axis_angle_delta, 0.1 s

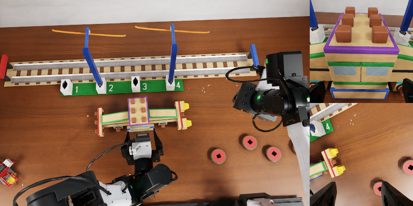R 281 -227 257, 39 11 -92, -34 -91 -25, 48. L 248 59 90, 97 5 -24, 7 -100 5, 81. Camera 29 22 899, 37 -1 -93, -4 -100 0

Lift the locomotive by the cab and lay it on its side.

right position: 0.0 0.0 0.0; gripper: 4.8
left position: 1.2 0.3 -0.8; rotation: 0.81 0.39 -0.44 3.4; gripper: 8.2
